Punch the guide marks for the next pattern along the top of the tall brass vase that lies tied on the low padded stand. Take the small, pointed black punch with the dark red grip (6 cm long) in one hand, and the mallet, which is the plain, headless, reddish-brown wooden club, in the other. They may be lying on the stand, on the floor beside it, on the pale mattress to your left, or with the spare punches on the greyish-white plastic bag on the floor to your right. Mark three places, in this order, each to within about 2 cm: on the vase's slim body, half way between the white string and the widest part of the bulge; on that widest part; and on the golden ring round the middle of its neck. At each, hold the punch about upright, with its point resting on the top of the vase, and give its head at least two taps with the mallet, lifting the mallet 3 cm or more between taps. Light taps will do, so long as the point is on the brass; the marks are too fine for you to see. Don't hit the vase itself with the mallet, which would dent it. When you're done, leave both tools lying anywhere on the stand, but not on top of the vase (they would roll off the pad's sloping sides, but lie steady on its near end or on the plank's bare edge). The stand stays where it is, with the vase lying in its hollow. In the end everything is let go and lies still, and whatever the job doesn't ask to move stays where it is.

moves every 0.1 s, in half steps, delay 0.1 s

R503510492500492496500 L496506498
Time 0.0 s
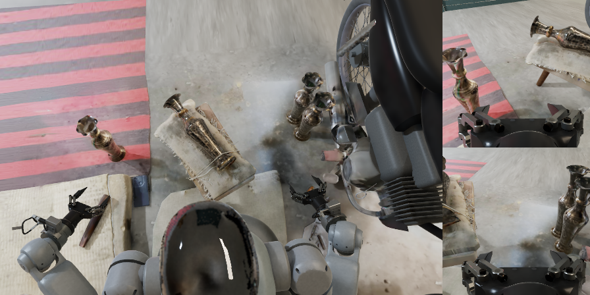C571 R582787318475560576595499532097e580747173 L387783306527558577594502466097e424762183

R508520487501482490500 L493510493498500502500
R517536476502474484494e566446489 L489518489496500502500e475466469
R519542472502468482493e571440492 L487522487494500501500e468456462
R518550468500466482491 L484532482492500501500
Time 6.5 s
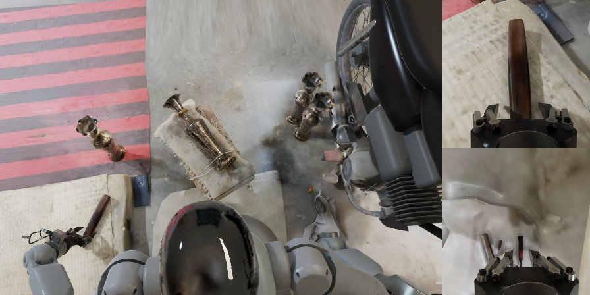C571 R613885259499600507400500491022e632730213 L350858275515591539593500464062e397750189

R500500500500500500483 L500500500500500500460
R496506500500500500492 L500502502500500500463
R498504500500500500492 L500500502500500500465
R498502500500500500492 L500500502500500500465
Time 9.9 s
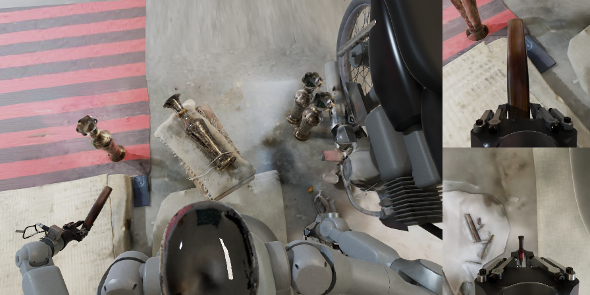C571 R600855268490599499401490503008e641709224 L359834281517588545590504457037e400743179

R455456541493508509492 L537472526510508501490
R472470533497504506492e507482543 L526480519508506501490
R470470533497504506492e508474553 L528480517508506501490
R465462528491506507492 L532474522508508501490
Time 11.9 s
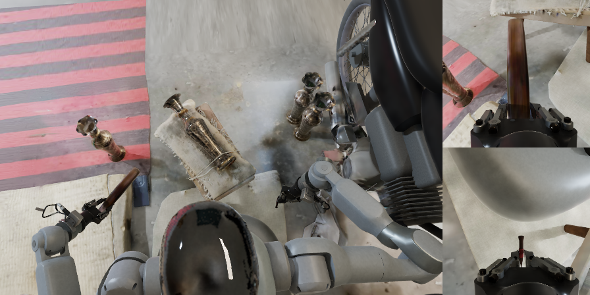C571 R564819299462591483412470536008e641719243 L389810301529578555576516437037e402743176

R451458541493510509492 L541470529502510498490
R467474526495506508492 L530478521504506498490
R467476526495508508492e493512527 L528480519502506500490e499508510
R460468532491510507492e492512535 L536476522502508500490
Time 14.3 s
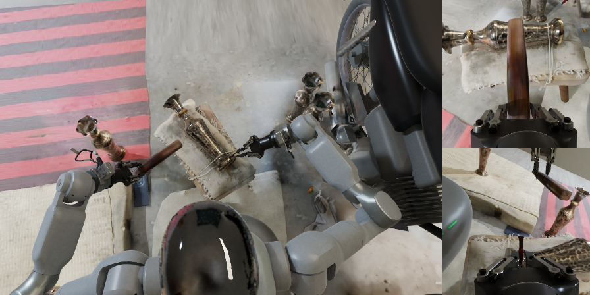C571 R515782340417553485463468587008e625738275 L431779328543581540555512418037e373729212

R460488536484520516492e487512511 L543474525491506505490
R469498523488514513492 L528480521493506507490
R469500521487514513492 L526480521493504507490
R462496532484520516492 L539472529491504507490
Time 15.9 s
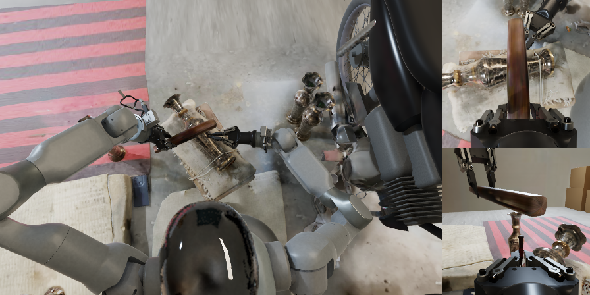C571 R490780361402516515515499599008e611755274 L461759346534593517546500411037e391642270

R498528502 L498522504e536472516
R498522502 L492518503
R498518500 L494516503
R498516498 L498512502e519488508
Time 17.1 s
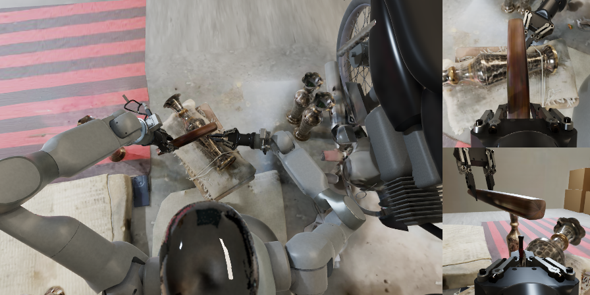C571 R490787362402514516516498599008e608759274 L462767347534593517547499411037e400638275

R498514496 L498498504
R498514496 L496498504
R498514496 L496498504
R498514496 L498498504
R498514496 L498498504
R498514496 L496498504
R498514496 L496498504
R498514496 L498498504
R498514496 L498498504
R498514496 L496498504
R498512496 L496498504
R498512496 L498498504
R500514496 L498498504
R500512496 L501504506
R498512496 L505508511
R498512496 L503536508
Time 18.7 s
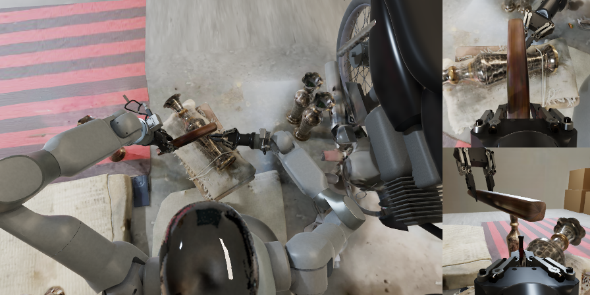C571 R490787362402514516516498599008e608759274 L462767347533593517547499412037e401638276

R500512496 L499560508
R500512496 L496560500
R498512496 L496498502
R498512496 L496446504
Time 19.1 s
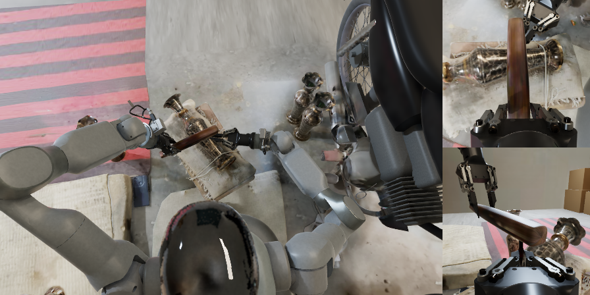C571 R490787362402514516516498599008e608759274 L462776347534593517547499412037e401641281

R500512496 L497448508
R500512496 L498464504
R498512496 L498466500
R498512496 L498490504
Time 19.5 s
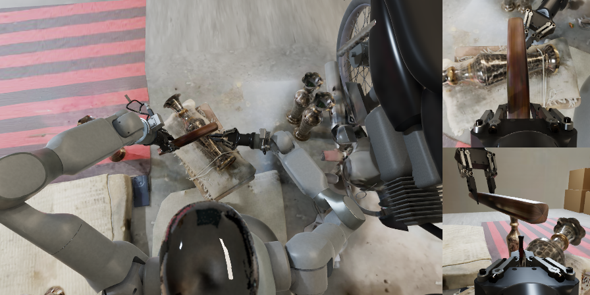C571 R490787362402514516516498599008e608759274 L462767347533593517547499411037e401638277

R500512496 L498520504
R500512496 L496552500
R498512496 L496568502
R500512496 L496560500
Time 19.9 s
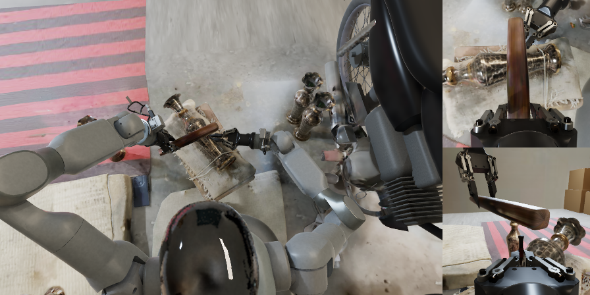C571 R490787362402514516516498599008e608759274 L463773348534592517547500411037e401639279

R500512496 L496498502
R498512496 L496444504
R498512496 L497448508e491482469
R500512496 L497464506e492490479
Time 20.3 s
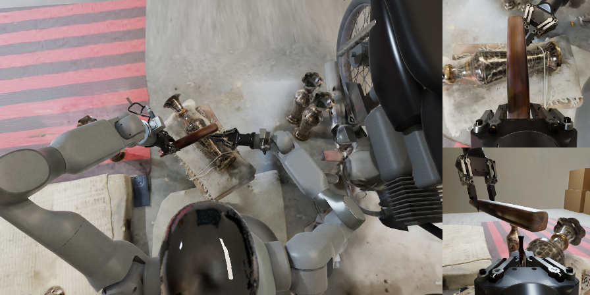C571 R490787362402514516516498599008e608759274 L462771348533593517547500412037e401639279

R500512496 L496466500
R500512496 L498488504
R500512496 L498522504
R500512496 L498554500
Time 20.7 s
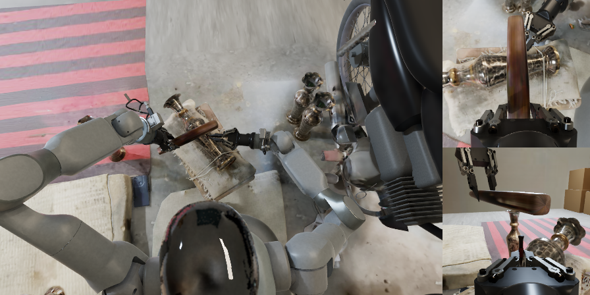C571 R490787362402514516516498599008e608759274 L462768348533593517547500411037e400638277

R500512496 L496566502
R500512496 L496558500
R500512496 L496498502
R498512496 L496446504
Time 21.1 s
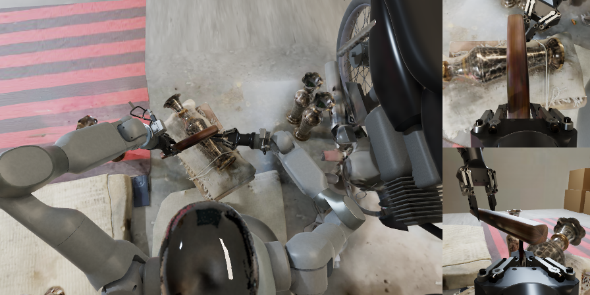C571 R490787362402514516516498599008e608759274 L462778347534593517547499412037e400643282

R498512496 L497448508
R496486502 L495460508
R493460505 L491460505
R470442531 L479442524
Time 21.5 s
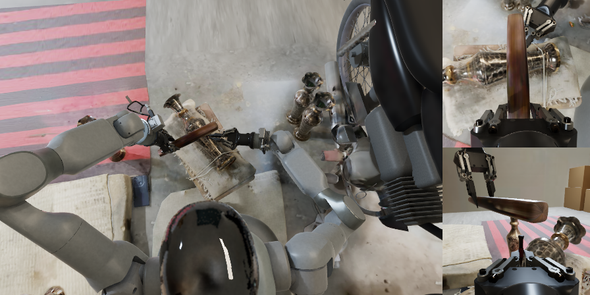C571 R489786362403516515516500599008e607759275 L462769347533593517546499411037e400639278

R451432557 L465434538
R442446564502502502493 L454448551
R450470553 L454470551502498502490
R457480543e450508537 L457482543e515496510
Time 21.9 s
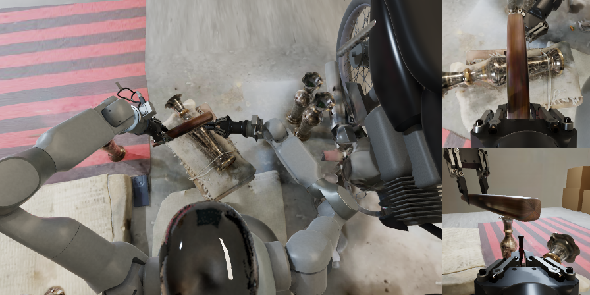C571 R481777373403517516517500599008e602758283 L457759354534593516546499411037e401636274

R470484531e461508524 L470488533e515494508
R484494518 L473492529
R495508509 L475496525500500502490
R497512506 L473496525
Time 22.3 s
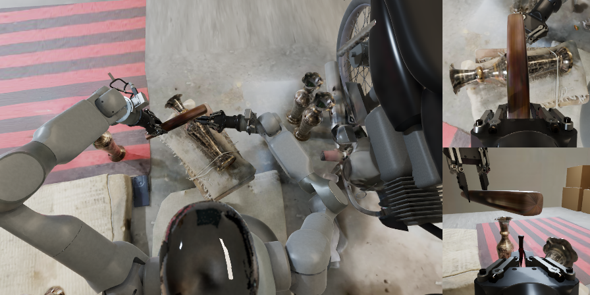C571 R476777378403517516517500599008e595759288 L451757360533593516546499411037e403636276

R496510504 L479496522
R496508502 L480498520
R498502502 L487500513
R498500500 L491504507
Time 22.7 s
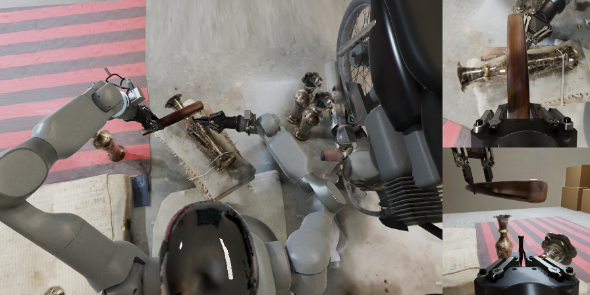C571 R476780378403517517517500599008e594760288 L448756363533593516546499411037e403636278

R498500500 L496508502
R498502500 L496510502
R498502500 L496510502
R498504500 L496510502
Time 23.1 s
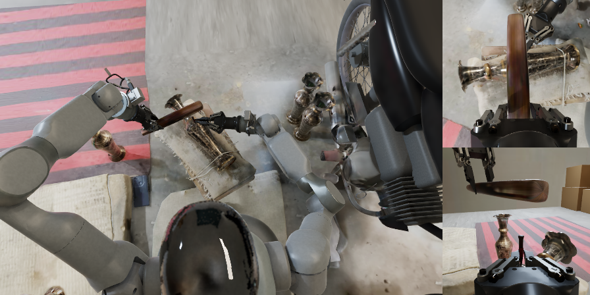C571 R476781379403516517517500599007e593760288 L448758363533593516546499411037e403637278

R498506500 L496510502
R498504500 L496506502
R498504500 L496502502
R500504498 L496500502
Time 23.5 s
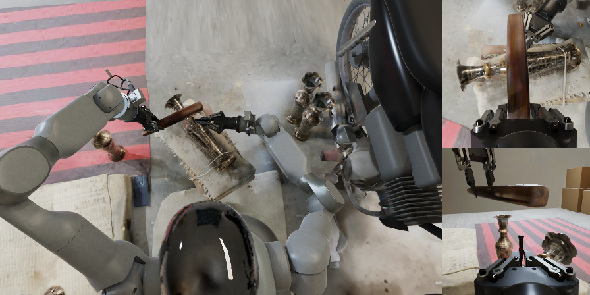C571 R476781379403516516516499599007e593760288 L448759363532593516546499411037e403638279

R500504498 L496500502
R500504500 L496500502
R500504500
R500504498
R500504498
R500504500
hold
R500504498
R500504498
hold
L502522500
L502544500
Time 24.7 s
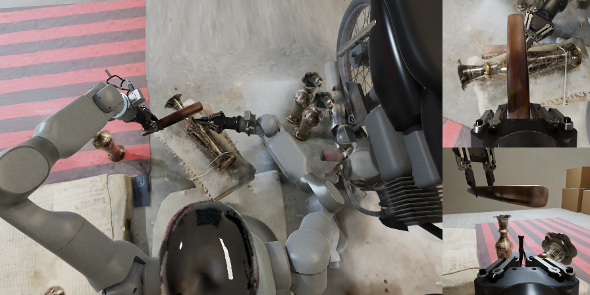C571 R476781379403516516517499599007e593760288 L447760364532593517546500411037e403638280

L503566494
L505574494
L505560494
L505498494
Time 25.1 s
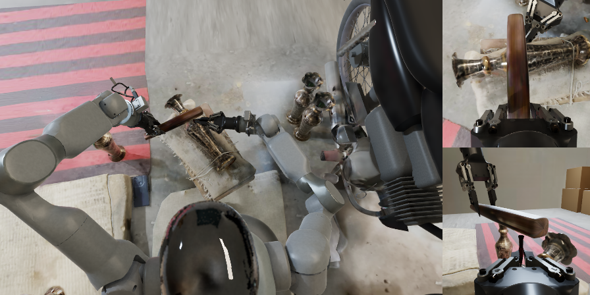C571 R476781379403516516517499599007e593760288 L447772364532593517546500411037e402642284

L504446498e489484473
L504450502e489486475
L506466501
L503468494
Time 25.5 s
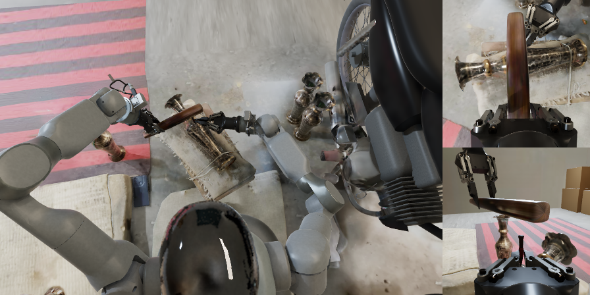C571 R476781379403516516517499599007e593760288 L447765364532593517546500411037e401642281

L502490498
L502524498
L503558494
L503570494
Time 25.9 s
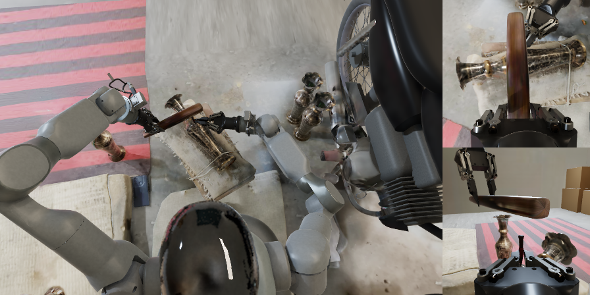C571 R476781379403516516517499599007e593760288 L447766364532593517546500411037e401642281

L503560494
L502500496
L504446498
L504450502e493484477
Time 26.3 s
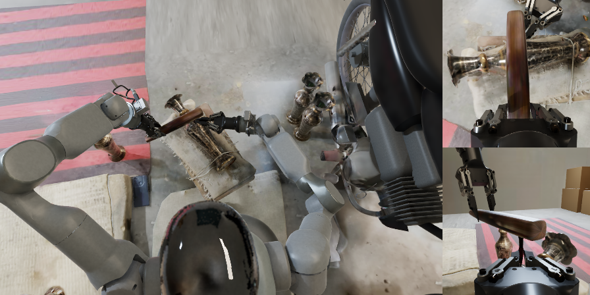C571 R476781379403516516517499599007e593760288 L447771364532593516546500411037e400645284

L504466498e494490483
L503470494
L502490498
L502524498
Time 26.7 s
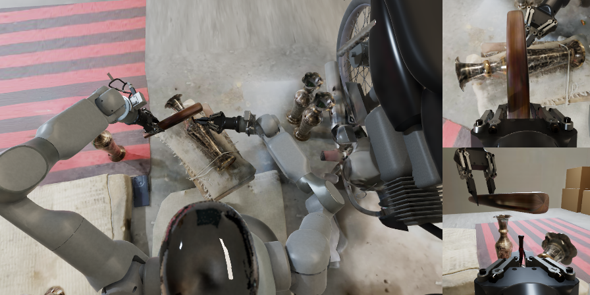C571 R476781379403516516517499599007e593760288 L447764364532593517546500411037e400642281

L502556496
L502570496
L503560494
L502498496
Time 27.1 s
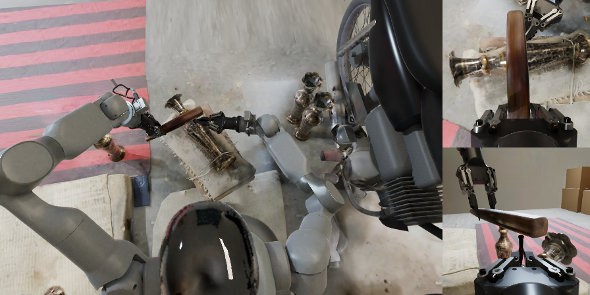C571 R476781379403516516517499599007e593760288 L447772364532593517546500411037e400645284

L504446498
L504450502
R491486511 L500466504
R484470520 L493470505
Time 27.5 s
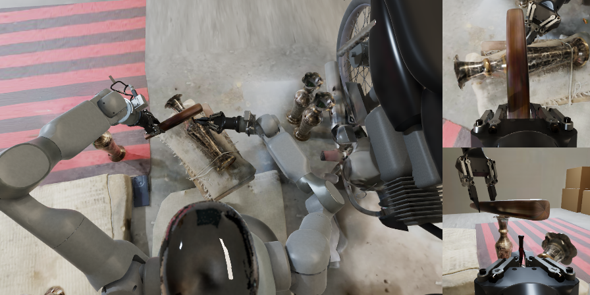C571 R476781379403516516517500599007e592760289 L447767364532593517546500411037e400643282

R469470541 L479466526500500504490
R457470558504502504493 L470472537497500506490
R458476552 L472480535
R461486544 L467488539497500506490
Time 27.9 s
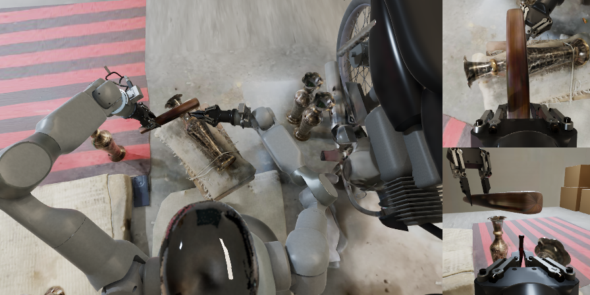C571 R470779386403517517517500598007e586758295 L443761369531594515546500411037e402642283

R465492544 L467492539497502508490
R467492543 L469492541499500506490
R479490528 L481496526
R490498513 L484504518498500504490
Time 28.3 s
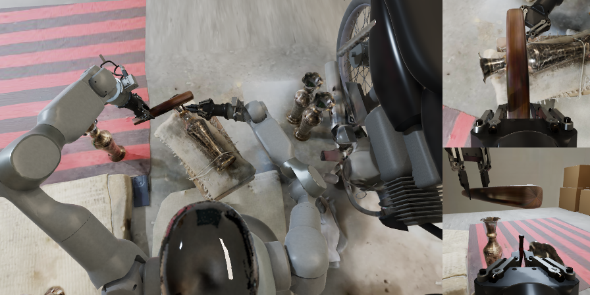C571 R464780394403517517517500598007e578756301 L437759376527595514546500411037e405643287

R495504506 L486508517
R497506506 L486506519
R498502504 L488504515498500502490
R498498504 L493504511
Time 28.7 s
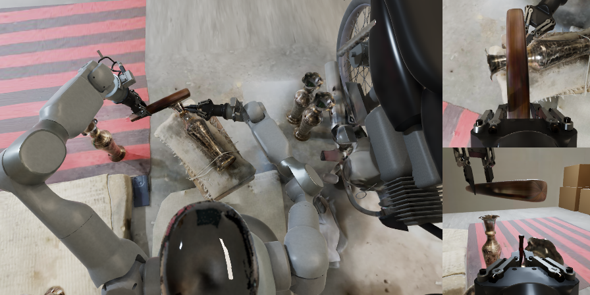C571 R463784394403517517517500598007e575756302 L434760379526596513546500411037e406645289

R496492504 L497504506
R496492504 L500508500
R498496504 L502510498
R498498504 L502514498
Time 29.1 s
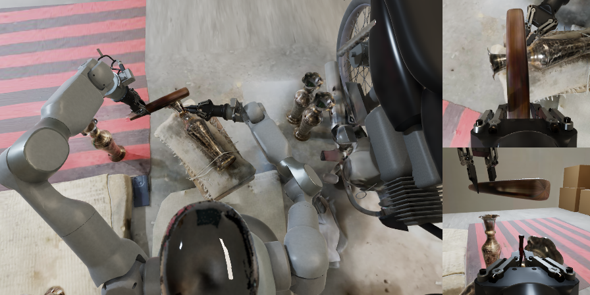C571 R463784395403516517517499599007e575756302 L433761380525596513546500411037e407646291

R498502504 L502514498
R500504504e506494505 L502512498
R500502502e508494503 L504508498
L504504498
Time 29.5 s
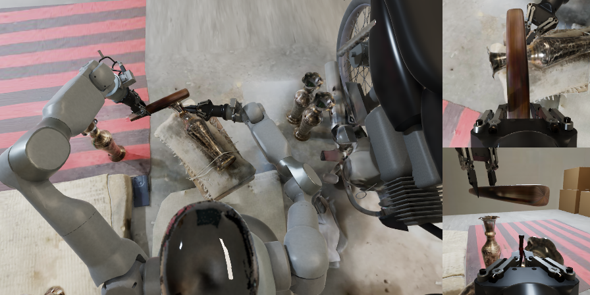C571 R463785395403515517517499599006e574756302 L433763380525596513546500411037e407647292

L504502498
L504502498
L504502498
L504502498
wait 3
